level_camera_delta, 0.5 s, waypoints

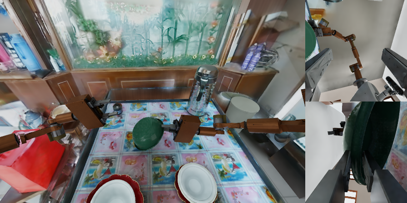R 55 464 382, -99 -13 0, -13 99 0, 12. L -172 338 382, 97 -26 1, -26 -97 0, 60. Base. Camera 597, 0 62 78, 100 0 0

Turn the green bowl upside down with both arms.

R498520500500500495542 L500500499500500500499 B500500499
